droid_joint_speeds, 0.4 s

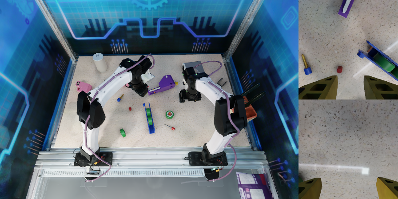R joints 15 99 71 -56 4 10, 324 -228 81, 13 -3 -99, 10 -99 4, 60. L joints -37 114 110 -77 1 5, 330 52 167, 12 -10 -99, -68 -74 -1, 30. Camera -164 -8 951, 49 1 -87, 0 -100 -2

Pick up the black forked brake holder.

[-0.32, 0.07, 0.10, 0.10, 0.07, 0.12, 0.34, 0.00, 0.00, 0.00, 0.00, 0.00, 0.00, 0.68]
